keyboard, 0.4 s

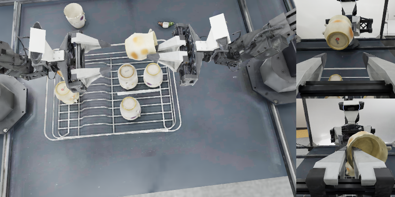R 1 526 295, -98 -17 -9, -9 1 100, 6. L -111 552 298, 99 -6 10, 10 1 -100, 61. Camera 794, -1 94 33, 100 2 0

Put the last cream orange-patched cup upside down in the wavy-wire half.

R> a1 x6 L> d10 r1 w2 l3
